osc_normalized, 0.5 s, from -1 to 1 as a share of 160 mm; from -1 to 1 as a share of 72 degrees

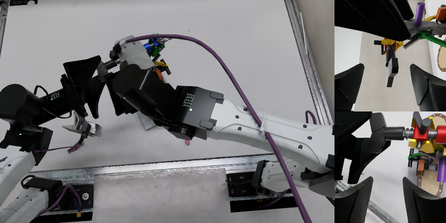R 231 70 246, 67 54 -50, 50 -83 -23, 50. L 279 118 264, 36 -93 2, 5 0 -100, 79. Camera -30 -28 804, 33 -1 -94, -7 -100 -1

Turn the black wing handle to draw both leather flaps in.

[0.000, 0.000, 0.000, 0.000, 0.000, 0.000, -0.19, 0.020, -0.003, 0.034, -0.191, 0.463, -0.005, -0.86]
